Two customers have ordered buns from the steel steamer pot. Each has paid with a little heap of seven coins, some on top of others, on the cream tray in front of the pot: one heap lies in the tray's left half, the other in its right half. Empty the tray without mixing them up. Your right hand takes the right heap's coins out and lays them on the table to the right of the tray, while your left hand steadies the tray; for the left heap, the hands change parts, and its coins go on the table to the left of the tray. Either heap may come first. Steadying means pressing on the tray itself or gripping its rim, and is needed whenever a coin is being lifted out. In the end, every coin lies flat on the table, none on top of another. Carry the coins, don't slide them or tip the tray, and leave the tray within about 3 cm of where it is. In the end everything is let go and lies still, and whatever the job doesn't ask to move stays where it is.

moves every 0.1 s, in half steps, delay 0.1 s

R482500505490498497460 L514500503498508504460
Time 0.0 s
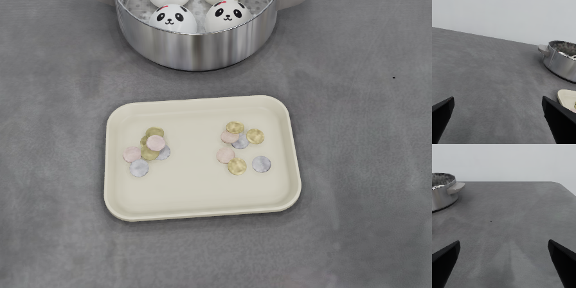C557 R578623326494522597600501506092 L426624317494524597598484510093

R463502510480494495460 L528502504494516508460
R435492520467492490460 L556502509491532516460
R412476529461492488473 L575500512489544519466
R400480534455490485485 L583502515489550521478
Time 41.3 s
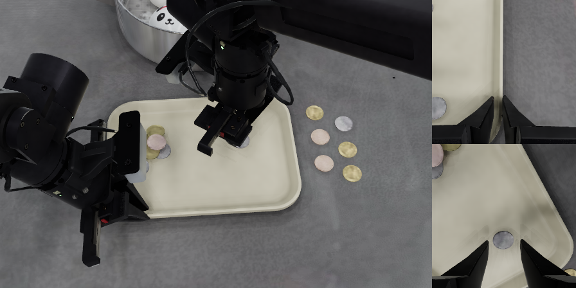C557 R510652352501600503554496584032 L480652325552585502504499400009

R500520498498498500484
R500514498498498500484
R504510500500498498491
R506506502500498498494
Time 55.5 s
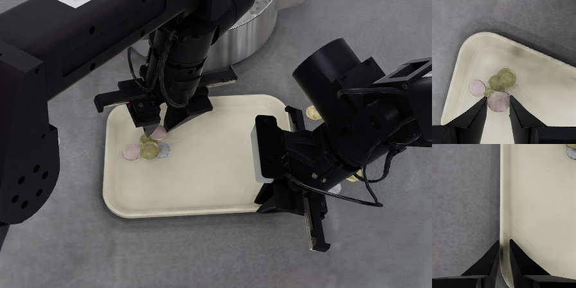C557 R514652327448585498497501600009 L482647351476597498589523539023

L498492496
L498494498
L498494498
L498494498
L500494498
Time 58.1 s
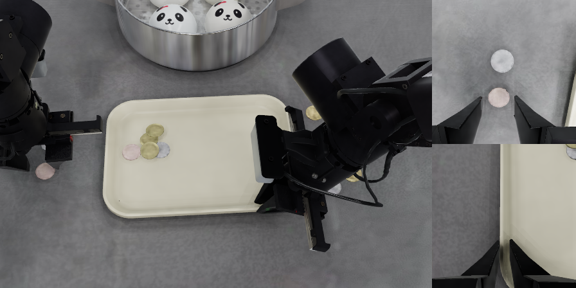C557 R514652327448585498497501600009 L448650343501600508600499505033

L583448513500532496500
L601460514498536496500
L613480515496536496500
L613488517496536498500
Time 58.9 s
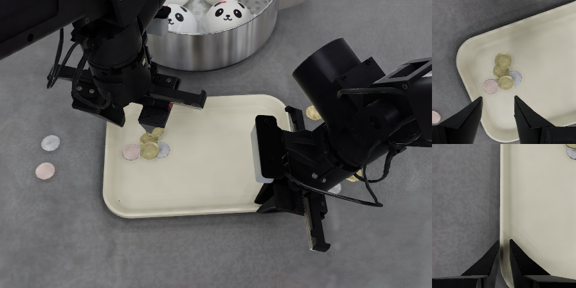C557 R514652327448585498497501600009 L478641348504600507596499471033

L506502502
L508502502
L508502502
L506502502
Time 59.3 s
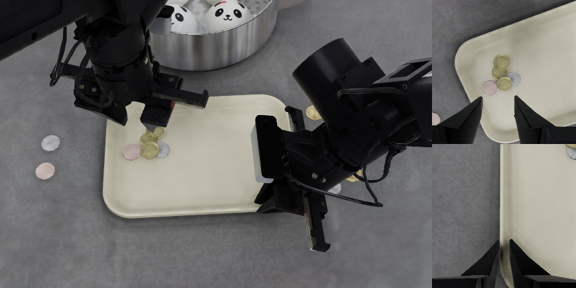C557 R514652327448585498497501600009 L478641349504600507595498470033

L504502502
hold
hold
hold
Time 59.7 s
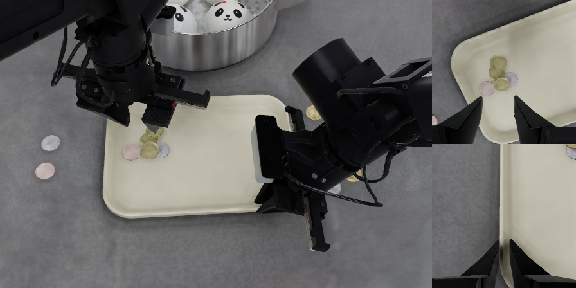C557 R514652327448585498497501600009 L479641349505600506595497469033

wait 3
L502520496
L504538494500500498500
L502546494
L504540498498500496500
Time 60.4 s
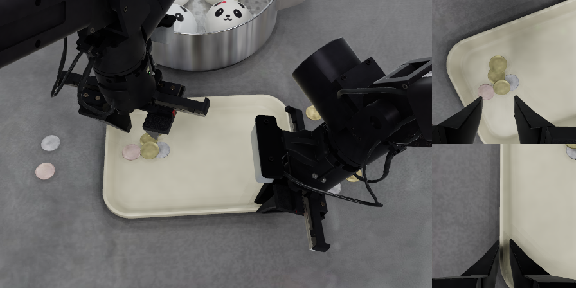C557 R514652327448585498497501600009 L479645348506600506595496469033

L502534500
L500532498
L500530498
L500530498
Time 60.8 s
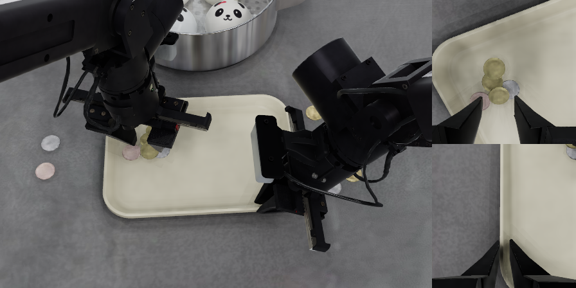C557 R514652327448585498497501600009 L480652348508600506595495468033

L500520498500500500484
L500512498500500500484
L502508498500500500490
L504504496500500498494
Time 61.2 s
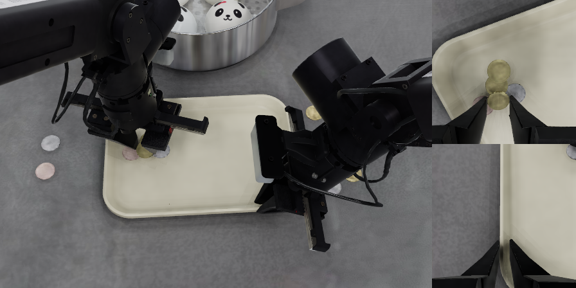C557 R514652327448585498497501600009 L479653349507600506595496469023

L504484496498500500494
L504464496498500500494
L502458496498500500504
L500464492
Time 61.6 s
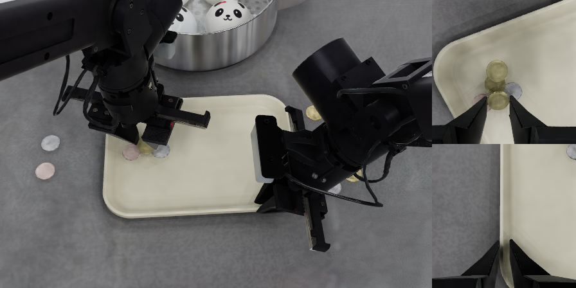C557 R514652327448585498497501600009 L479649349507600506595495469023

L500478494
L500490494
L500494496
L500496496
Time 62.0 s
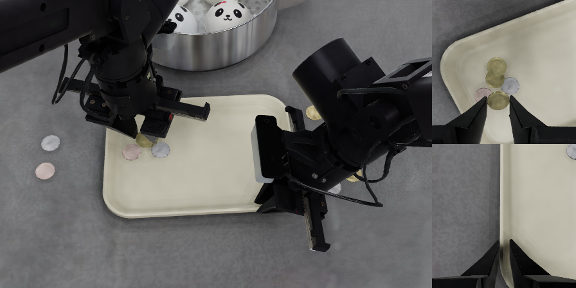C557 R514652327448585498497501600009 L479647349507600506595495469023

L500496496
L500496496
L500496496
hold
hold
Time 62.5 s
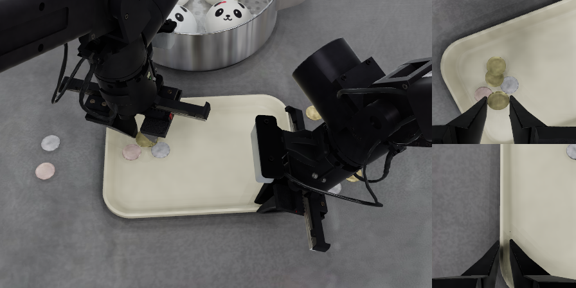C557 R514652327448585498497501600009 L479646348507600506595495469023

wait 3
L475494488500512500500
L449490475502526500500
L416488465502542500500
L394492460504554500500
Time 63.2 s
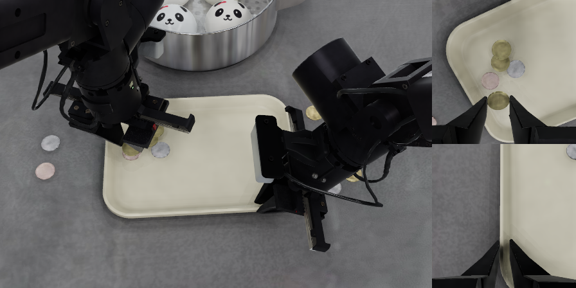C557 R514652327448585498497501600009 L473645344507600504592495460023

L388508455504562500500
L393522454504564500500
L426540470504556500500
L457548483504546500500
